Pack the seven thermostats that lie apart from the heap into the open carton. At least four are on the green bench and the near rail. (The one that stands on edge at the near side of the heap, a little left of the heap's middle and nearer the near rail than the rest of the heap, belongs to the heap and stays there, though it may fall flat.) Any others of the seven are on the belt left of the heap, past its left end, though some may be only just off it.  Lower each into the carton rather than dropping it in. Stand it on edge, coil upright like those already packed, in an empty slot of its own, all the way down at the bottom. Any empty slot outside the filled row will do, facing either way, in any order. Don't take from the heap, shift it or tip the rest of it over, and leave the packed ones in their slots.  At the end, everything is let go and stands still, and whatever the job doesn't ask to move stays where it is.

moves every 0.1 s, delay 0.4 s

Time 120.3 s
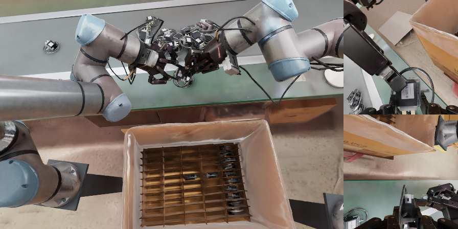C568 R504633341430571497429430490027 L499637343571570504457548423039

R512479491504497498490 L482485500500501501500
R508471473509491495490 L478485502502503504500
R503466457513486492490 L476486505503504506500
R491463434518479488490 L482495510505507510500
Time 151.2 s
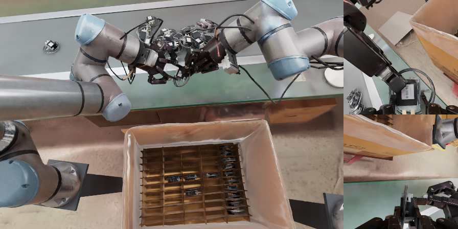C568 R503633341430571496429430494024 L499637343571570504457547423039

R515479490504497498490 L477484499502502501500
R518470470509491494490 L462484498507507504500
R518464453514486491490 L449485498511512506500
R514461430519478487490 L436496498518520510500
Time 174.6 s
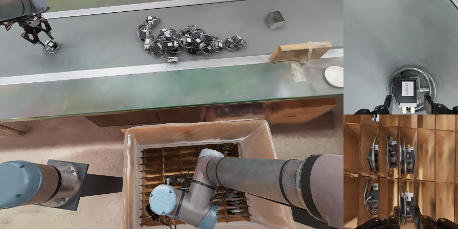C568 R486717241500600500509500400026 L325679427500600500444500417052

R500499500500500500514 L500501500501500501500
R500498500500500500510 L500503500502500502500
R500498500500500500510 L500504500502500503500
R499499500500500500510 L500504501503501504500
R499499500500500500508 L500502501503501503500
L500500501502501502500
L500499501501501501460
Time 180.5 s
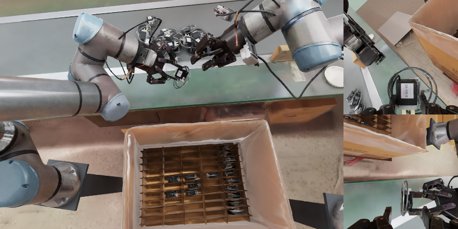C568 R513623341429571497430429497052 L498637342571571504457547423039

hold
hold
hold
hold
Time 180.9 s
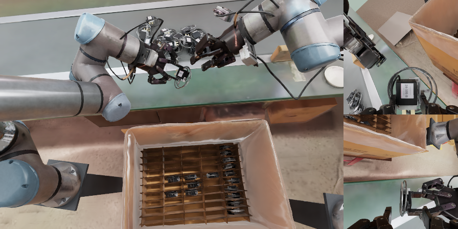C568 R513624342429570497430429497052 L499637342571571504457547423039

R498502499
R496504499
R489510499501499500500
R483515498
R478520498
R475522498501499501500
R478519498
R482515499
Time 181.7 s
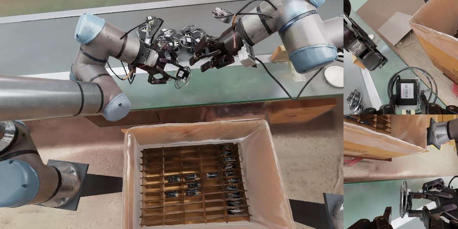C568 R512625341429570496430429497052 L499637342571571503457547423039

R488510500
R492505500
R496502501501500500460
R497500501501500500460
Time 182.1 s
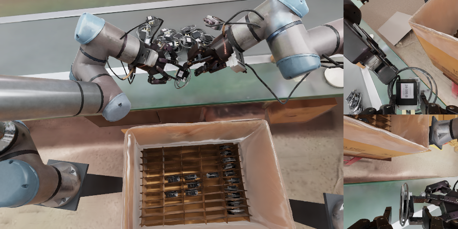C568 R506631341429570496430429496052 L499637342571571503457547423039

R498500501501500500460
hold
R499499501500500500460
R500499501500500500475
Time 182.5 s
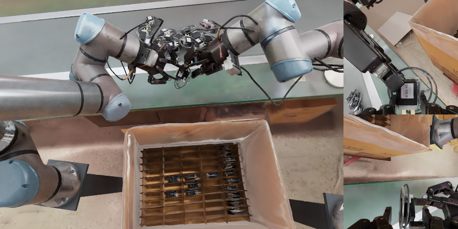C568 R504632340429570496430428495052 L499637342571571503457547423039

R500499500500500500476
R500499500500500500476
hold
L501499500500500500514
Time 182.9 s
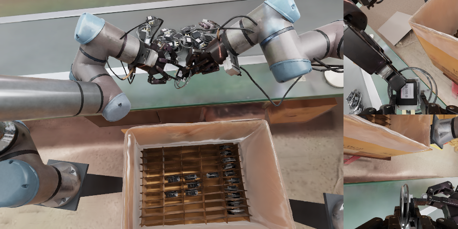C568 R504632341429570497430429495024 L499637342571571504457547423039

L501499500500500500513
L501499500500500500513
L501500500500500500513
R502497500 L499498500500500500513
R505495500 L496496500
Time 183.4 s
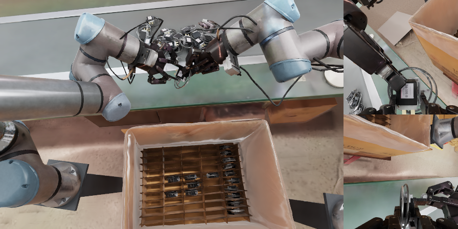C568 R504632341429570497430429495024 L499637343571571504457547423039

R509488496502498499490 L488488499
R512481491503497498490 L481480499501501500500
R508474475508492495490 L470468498504504500500
R504468460512488492490 L463459497507507500500
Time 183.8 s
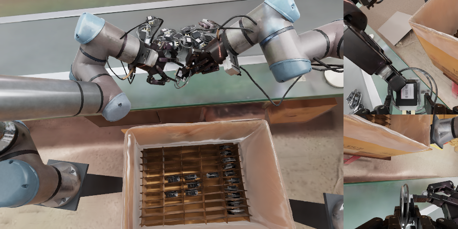C568 R504632341429570497430429495024 L499637342571571504457547423052

R491466439517481489490 L458451496513513501500
R481465422521476486490 L456445495517517501500
R474469409523471483490 L455442494521521502500
R470473400524468482490 L455440494524524502500
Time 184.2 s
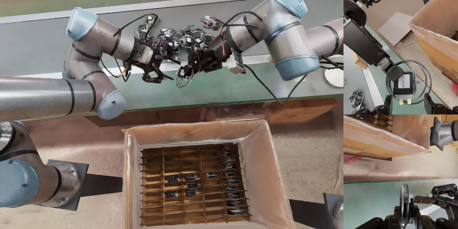C568 R506627338431572497429431489024 L494631342571570504455549425052

R471483394524465481490 L456438494525525502500
R472490392524464481490 L456438494526526501500
R474499389522462480490 L457438494526526501500
R476505387521461480490 L457438494526526501500
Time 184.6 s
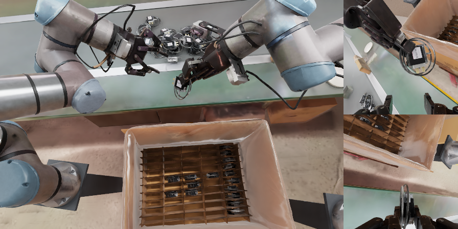C568 R501619319441581497426444463024 L484617341571571504445558440052

R478509387519461480490 L461444495524524501500
R479512388517460480490 L464449495521521501500
R482523396515459480490 L473461496516516501500
R484533404513459480490 L480472497512512501500
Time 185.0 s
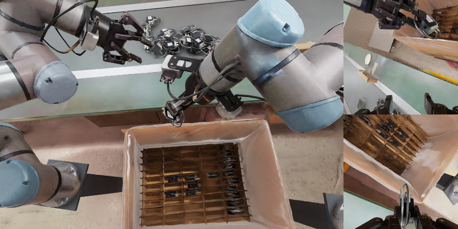C568 R494618296454589497433463436024 L474604340571571503435567464052

R490555422511458479490 L487483498507507501500
R494572437510458479490 L492490499504504500500
R498589454507460480490 L496495500502502500500
R500601466506463482490 L498498500
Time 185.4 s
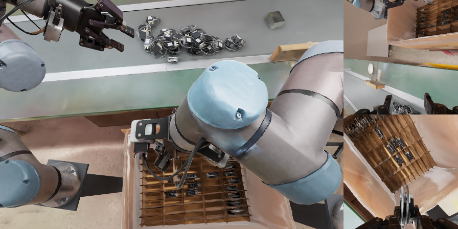C568 R488621269470596498454484413024 L466592339571571503430571489052

R502609477504471485490
R502614484502477489490
R503615490501485492490
R503613494500491495490
